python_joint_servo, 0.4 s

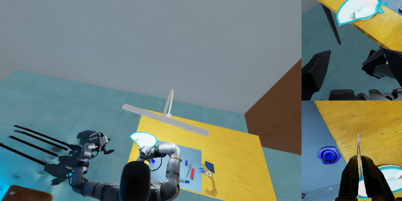R joints -95 -28 101 -11 11 30 51, 230 -7 57, 4 5 -100, 54 84 6, 7. L joints -23 78 -16 13 -39 15 -66, 293 228 133, 38 -67 -64, -86 -50 2, 82. Camera -56 -37 1079, 62 -1 -78, 1 -100 2
right.servo_j([-1.654, -0.493, 1.759, -0.196, 0.197, 0.526, 0.887])
right.gripper.move(0.007)
left.servo_j([-0.410, 1.364, -0.273, 0.231, -0.685, 0.262, -1.156])
left.gripper.move(0.082)

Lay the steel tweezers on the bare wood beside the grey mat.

right.servo_j([-1.709, -0.442, 1.864, -0.258, 0.058, 0.320, 0.915])
right.gripper.move(0.000)
